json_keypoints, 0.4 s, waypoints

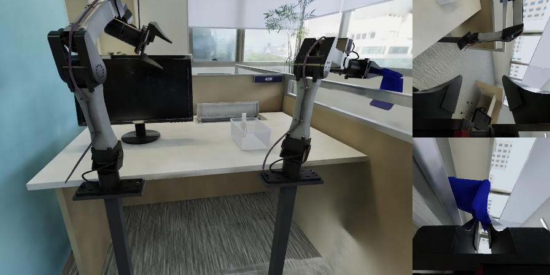R 216 -756 353, 7 -98 -18, 6 -17 98, 17. L 147 120 426, 5 -90 -43, -20 -43 88, 86. Camera -656 68 428, 93 -11 -35, -11 -99 0
{"right": {"points": [207.4, -638.5, 374.0, 214.6, -753.1, 334.6, 216.9, -759.5, 370.6]}, "left": {"points": [141.0, 228.3, 477.9, 136.5, 97.2, 473.2, 157.9, 142.9, 379.6]}}

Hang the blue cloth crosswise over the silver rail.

{"right": {"points": [203.0, -559.4, 299.3, 213.4, -679.2, 293.0, 213.6, -678.6, 313.3]}, "left": {"points": [138.4, 228.5, 479.1, 133.7, 97.3, 473.6, 153.0, 144.2, 379.4]}}
